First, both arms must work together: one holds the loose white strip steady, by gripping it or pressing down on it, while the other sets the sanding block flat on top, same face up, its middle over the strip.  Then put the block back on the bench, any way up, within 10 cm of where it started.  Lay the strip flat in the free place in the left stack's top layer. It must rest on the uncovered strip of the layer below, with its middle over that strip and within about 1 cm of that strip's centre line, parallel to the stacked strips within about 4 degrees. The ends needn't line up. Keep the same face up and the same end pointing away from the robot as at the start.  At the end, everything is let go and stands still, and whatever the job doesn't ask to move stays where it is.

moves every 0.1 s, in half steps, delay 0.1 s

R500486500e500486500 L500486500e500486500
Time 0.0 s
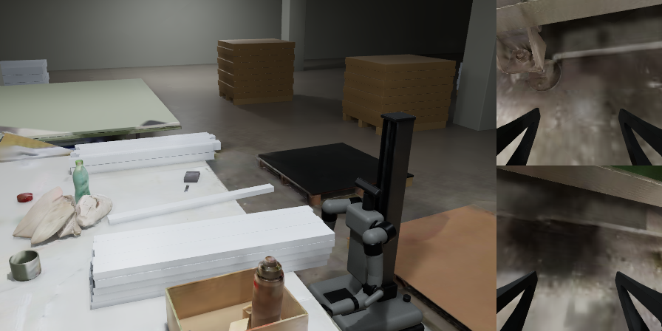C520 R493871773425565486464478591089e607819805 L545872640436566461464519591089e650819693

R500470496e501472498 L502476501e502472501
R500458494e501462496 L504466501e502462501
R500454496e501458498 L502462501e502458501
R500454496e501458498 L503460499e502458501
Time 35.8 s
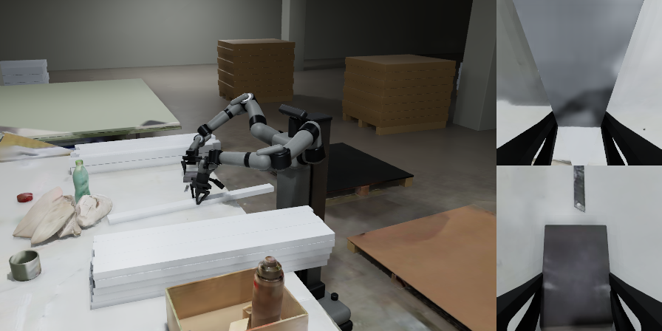C520 R425705780496579439400498505066e501620834 L439706701472595487543500410046e530642669

R504508500499500497489 L500502500501500498488
R503508502 L500500500500498500488
R503506502
R503506502
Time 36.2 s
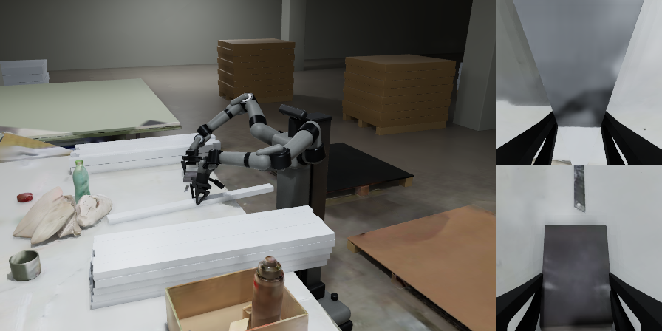C520 R425706780496579439400498505066e501620834 L439706701472595487543500410046e530642669

R503506502
R503506502
R503506502
R504506500
R503506499
R503504499
R504504500
R504504500
R504504500
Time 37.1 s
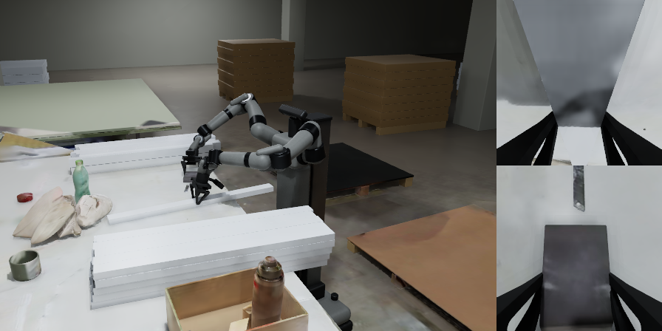C520 R425706780496579438400499505066e501619834 L439706701472595487543500410046e530642669

R503504499
R503504499
R503504499
R503504499
R503504499
R502484497
R502466492
R489434468
R482408437
R468422403499496506490
R469462381498494503490
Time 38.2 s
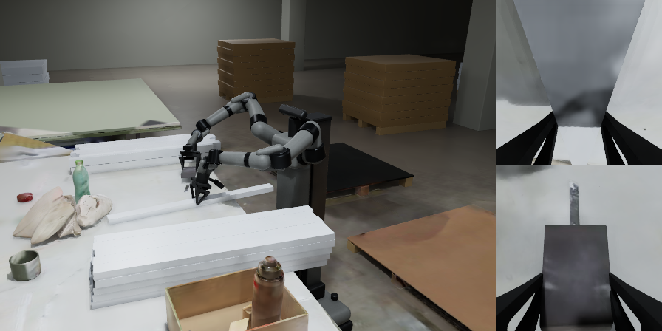C520 R421693771495580440400498506066e498622834 L439706701472595487543500410046e530642669

R475494368497494498490
R472500373
R467494373497496501490
R466490372
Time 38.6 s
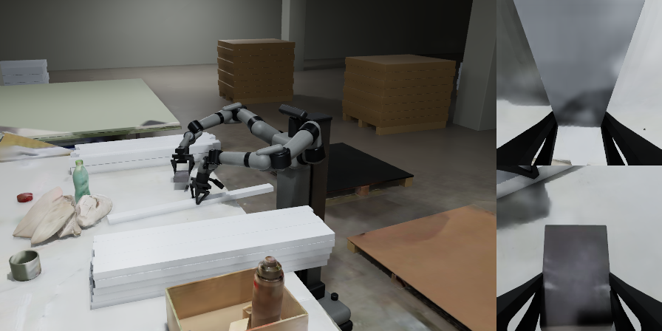C520 R415694746497580440400500504066e484639830 L439706701472595487543500410046e530642669

R471486366496494500490
R475474361493492503490
R477470360495494504490
R483476361496496502490
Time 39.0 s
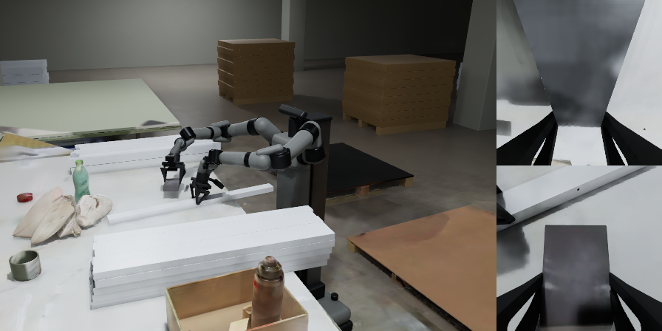C520 R408695721498580440400500502066e470657813 L439706701472595487543500410046e530642669

R490474363496494502490
R496476364496494502490
R497484377
R499494390
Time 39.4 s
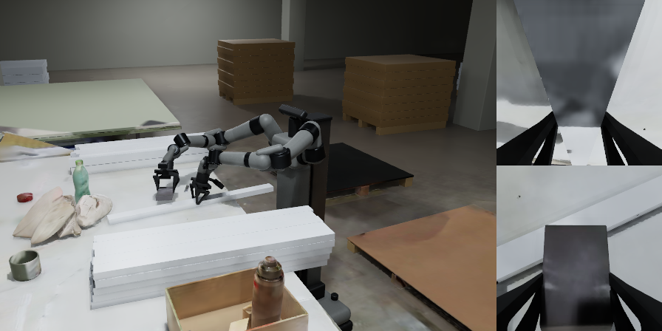C520 R406695696499579438400500501066e464660791 L439706701472595487543500410046e530642669

R501502426
R502504450
R498500473
R495498490
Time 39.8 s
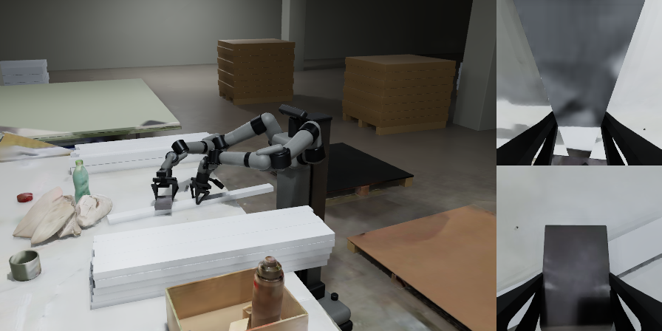C520 R407698684502578438400501499066e464661779 L439706701472595487543500410046e530642669

R495492497
R493490500
R492488502
R492490502
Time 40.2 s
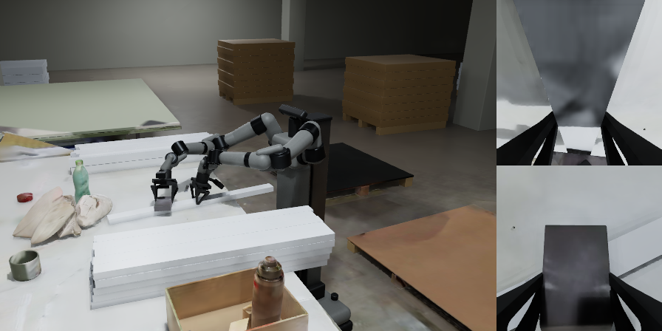C520 R407699684501579438400501499066e464661778 L439706701472595487543500410046e530642669

R495490501
R495488501
R495488501
R495488501
R495488501
R495488501
R495490501
R496490500
R496490500
R497492501
R497492501
R498492499
R497492498
R498492499
R498490499
R497492501
R497492501
R497492501
R498492499
R498492499
R498494499
R497494501
R497494501
R500498496
R503502490
R502502492
R501506494
